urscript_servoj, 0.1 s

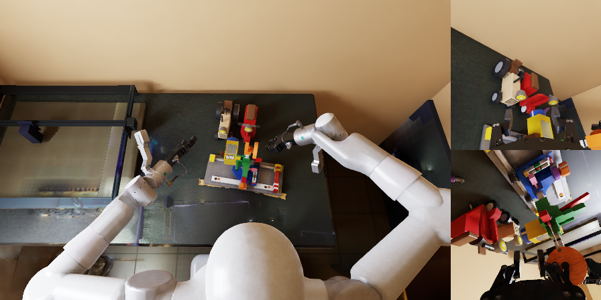R joints 108 47 -115 -88 -91 -43 -29, 502 -112 231, 20 55 -81, -82 55 17, 24. L joints -24 68 43 -114 -119 1 12, 515 188 230, 82 -48 -30, -11 -65 76, 56. Camera 36 52 1191, 42 0 -91, 0 -100 0
servoj([1.8796, 0.8241, -2.0132, -1.5322, -1.5962, -0.7534, -0.5073]) # right
rq_move(170) # right
servoj([-0.4228, 1.1882, 0.7580, -1.9884, -2.0746, 0.0168, 0.2070]) # left
rq_move(52) # left

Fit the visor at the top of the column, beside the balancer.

servoj([1.8430, 0.8719, -1.9766, -1.5371, -1.4379, -0.7669, -0.3497]) # right
rq_move(171) # right
rq_move(50) # left
